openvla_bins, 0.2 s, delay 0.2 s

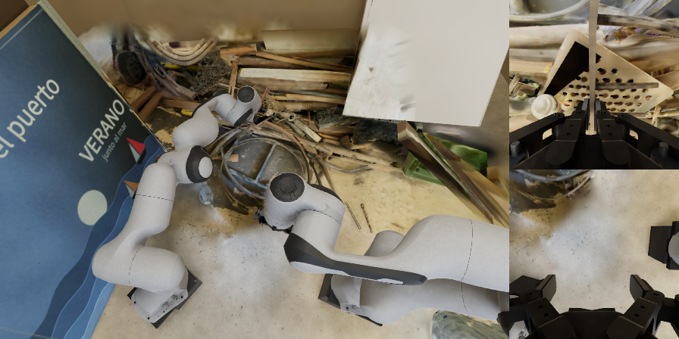R 68 186 848, 0 46 89, 92 35 -19, 85. L 13 -317 1419, 15 -4 99, -94 -33 13, 6. Camera 1306, 1 -48 -88

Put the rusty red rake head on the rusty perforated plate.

128 128 128 128 128 128 255 128 130 132 128 128 128 1
